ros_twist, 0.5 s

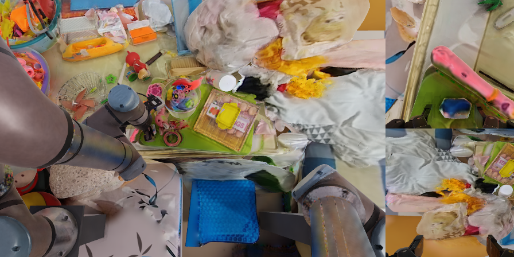R 376 -478 634, 49 -2 -87, -1 100 -2, 87. L 369 172 66, 2 -9 -100, 97 26 0, 62. Camera 80 4 958, 31 0 -95, 0 -100 0

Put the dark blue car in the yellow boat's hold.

right_twist: {linear: {x: 0.000, y: 0.000, z: 0.000}, angular: {x: 0.00, y: 0.00, z: 0.00}}
right_gripper: {position: 0.088}
left_twist: {linear: {x: 0.000, y: 0.000, z: -0.009}, angular: {x: 0.00, y: 0.00, z: 0.00}}
left_gripper: {position: 0.061}
